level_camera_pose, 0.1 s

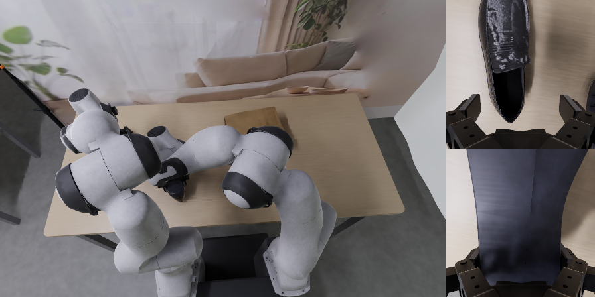R -221 1083 436, 7 97 -25, 94 2 33, 71. L -463 987 601, 7 100 2, 98 -8 20, 85. Camera 1157, -1 86 50, 100 1 0
R445771359507597475594502533071 L384747400507600502598492520085

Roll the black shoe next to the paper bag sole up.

R445770359507597475594502533085 L382749400501600500598499519085
